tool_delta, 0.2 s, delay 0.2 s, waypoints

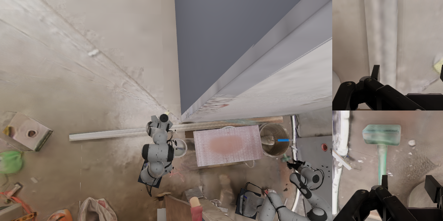R 1471 2119 -100, 3 93 37, -95 15 -29, 60. L 231 2149 257, 8 100 0, -9 1 100, 89. Camera 2283, 12 98 17, 99 -12 0

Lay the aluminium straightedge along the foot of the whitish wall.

R500500500499500501501 L500497494500501500499
